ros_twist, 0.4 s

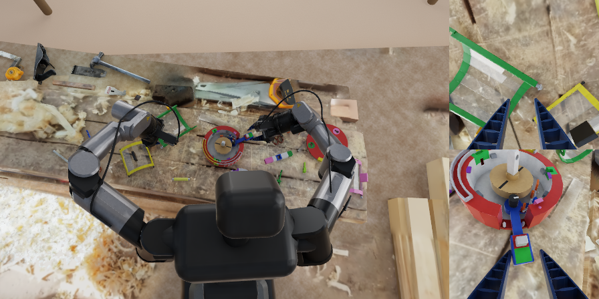R 449 -119 24, -3 72 -69, 96 20 17, 40. L 423 284 87, 5 -16 -99, -90 42 -11, 33. Camera -14 33 1271, 30 -2 -95, -5 -100 1

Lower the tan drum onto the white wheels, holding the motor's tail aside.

right_twist: {linear: {x: 0.000, y: 0.000, z: 0.000}, angular: {x: 0.00, y: 0.00, z: 0.00}}
right_gripper: {position: 0.040}
left_twist: {linear: {x: 0.033, y: 0.139, z: -0.031}, angular: {x: 0.27, y: -0.25, z: -0.27}}
left_gripper: {position: 0.034}
